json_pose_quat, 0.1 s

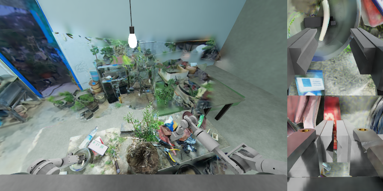R 483 -279 29, 4 1 -100, 37 -93 0, 3. L 310 471 130, 29 2 -96, 38 -92 9, 39. Base. Camera 105 0 978, 73 0 -68, 0 -100 0
{"right": {"position": [0.483, -0.279, 0.029], "rotation": [0.004, -0.982, -0.190, -0.021], "gripper": 0.003}, "left": {"position": [0.310, 0.471, 0.130], "rotation": [0.017, 0.969, 0.199, 0.147], "gripper": 0.039}, "base": [0.000, 0.000, 0.000]}

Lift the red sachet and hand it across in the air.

{"right": {"position": [0.482, -0.278, 0.025], "rotation": [0.008, -0.980, -0.197, -0.017], "gripper": 0.004}, "left": {"gripper": 0.041}}
